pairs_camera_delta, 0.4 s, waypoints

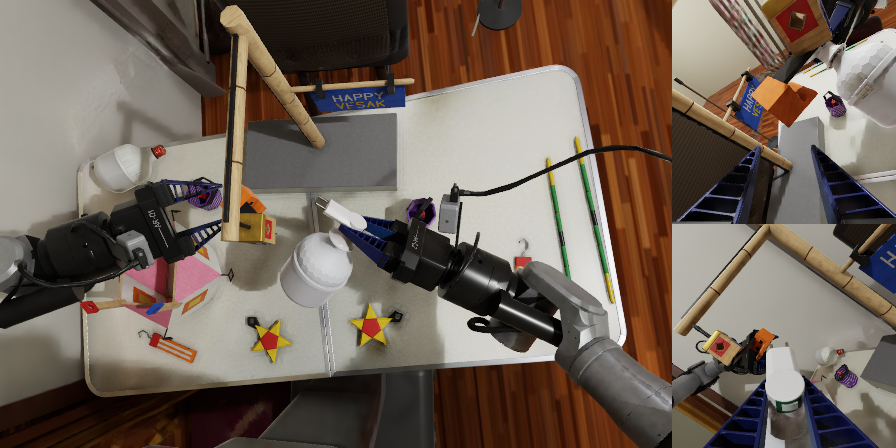R 19 -2 593, -89 -46 2, 27 -49 83, 32. L -173 -31 611, 93 -32 19, 22 89 40, 52. Camera 903, -19 -11 -98

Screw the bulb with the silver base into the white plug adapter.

R: position x=-45 y=+17 z=-10 rotation rx=+13.9 ry=+15.5 rz=-12.9 grip=-32 | L: position x=-13 y=-6 z=-2 rotation rx=+24.1 ry=-0.1 rz=+8.6 grip=+1
